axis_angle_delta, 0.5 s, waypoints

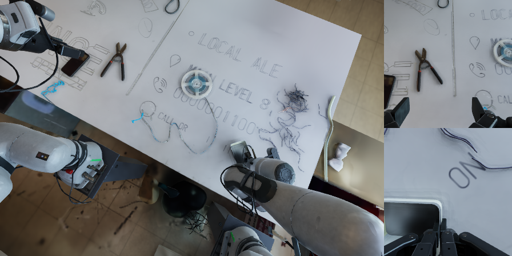R 322 -291 30, 9 9 -99, -70 -70 -13, 6. L 346 476 401, 47 0 -88, -2 -100 -1, 89. Camera 169 -73 943, 21 11 -97, 46 -89 0

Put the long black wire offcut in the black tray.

right position: 0.0 -0.4 2.2; rotation: 0.00 -0.02 1.00 1.6; gripper: 2.6
